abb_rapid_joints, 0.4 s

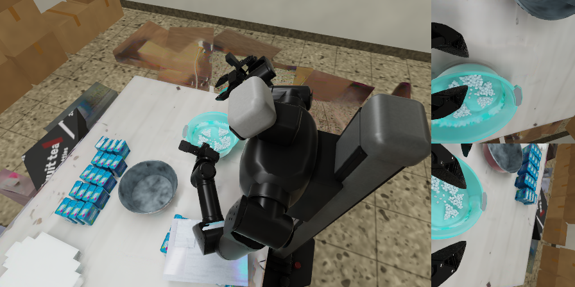R joints 11 -23 -43 -137 24 69 87, 363 -451 330, 70 26 -67, 34 -94 0, 92. L joints -20 7 -56 -98 88 26 59, 352 -196 144, 38 -50 -78, -10 -86 50, 53. Camera 51 429 1182, 19 -55 -81, -94 -33 0
T_ROB_R: MoveAbsJ [11.2,-23.5,-42.7,-137.5,23.8,68.9,87.3], vmax, fine, tool0;
T_ROB_R: g_MoveTo 92.4;
T_ROB_L: MoveAbsJ [-20.3,7.2,-55.9,-98.4,88.3,26.1,59.4], vmax, fine, tool0;
T_ROB_L: g_MoveTo 52.8;

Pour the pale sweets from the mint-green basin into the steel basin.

T_ROB_L: MoveAbsJ [-22.7,7.1,-58.5,-96.5,90.8,24.2,58.7], vmax, fine, tool0;
T_ROB_L: g_MoveTo 53.3;
